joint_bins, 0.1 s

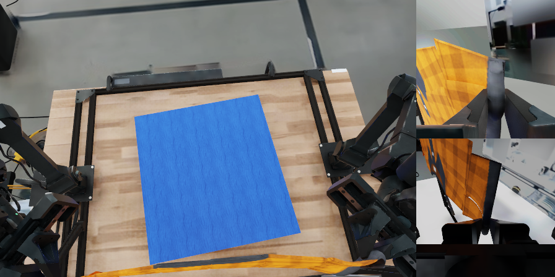R joints 56 67 64 31 16 -15, -283 -211 529, -55 70 45, -81 -57 -11, 11. L joints -62 64 84 -13 -19 10, -276 240 535, -68 -73 10, -74 67 -12, 12. Camera -256 12 966, 38 -2 -92, -9 -100 -2

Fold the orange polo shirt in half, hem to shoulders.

128 128 128 128 128 128 0 128 128 128 128 128 128 0
